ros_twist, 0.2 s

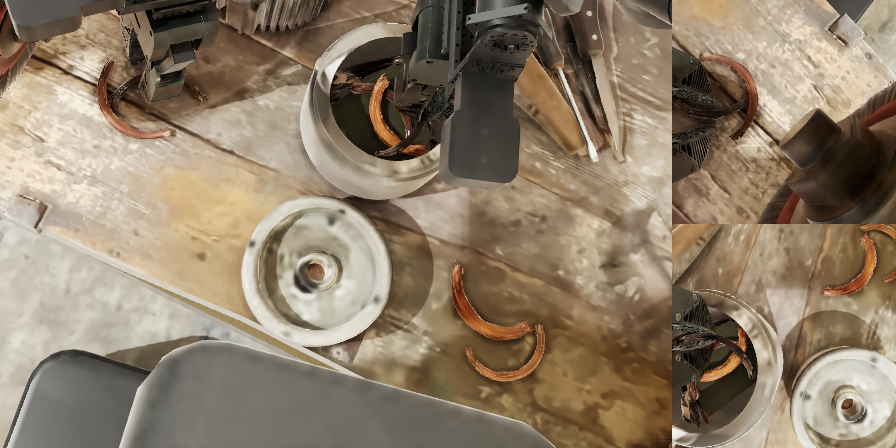R 426 -71 92, -3 -6 -100, -21 98 -5, 5. L 396 184 20, -11 14 -98, 79 62 0, 23. Camera 121 56 840, 23 -11 -97, 29 -94 17

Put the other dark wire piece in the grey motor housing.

right_twist: {linear: {x: 0.001, y: 0.001, z: -0.040}, angular: {x: 0.00, y: 0.00, z: 0.00}}
right_gripper: {position: 0.000}
left_twist: {linear: {x: -0.002, y: 0.002, z: -0.018}, angular: {x: 0.00, y: 0.00, z: 0.00}}
left_gripper: {position: 0.021}
